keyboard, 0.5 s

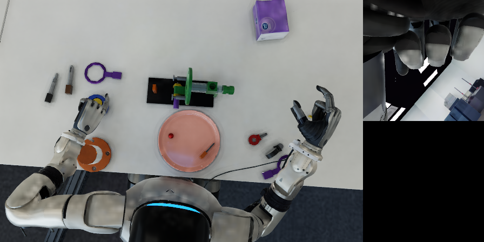R 287 631 132, -45 20 87, -70 53 -48, 46, tips -16 -67 127, -16 -127 125, -1 -82 78, 13 -84 74, 29 -88 66. L -276 839 152, -22 83 52, 76 -19 62, 84, tips 8 33 133, 7 146 131, 20 80 83, 32 82 74, 44 86 63. Camera 899, 0 99 12, 100 0 0

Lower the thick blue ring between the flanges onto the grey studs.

R> z2 L> d1 f8 w1 i4 e18 j8 z2
